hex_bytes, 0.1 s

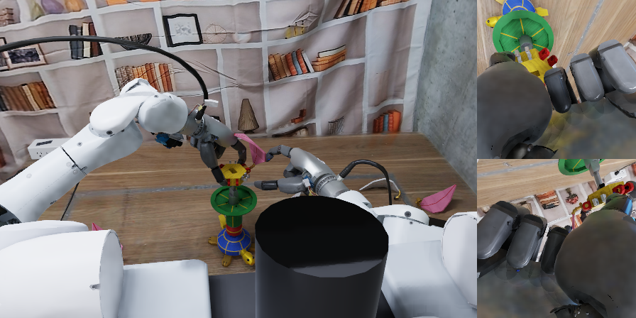R 57 545 683, -75 58 32, -30 13 -94, 66, tips -40 -136 230, -38 -213 230, -7 -148 128, 12 -151 122, 32 -151 116. L -25 561 708, 4 100 -5, 40 3 91, 59, tips -48 136 234, -50 208 233, -12 147 136, 10 150 133, 29 151 125. Camera 813, 0 59 81, 100 0 0

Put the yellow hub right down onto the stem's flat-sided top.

8008008007FE7F67F84F180080080080080080080080080080080080080080080080580680E800800800D42800800800800800800800800800800800800800800800
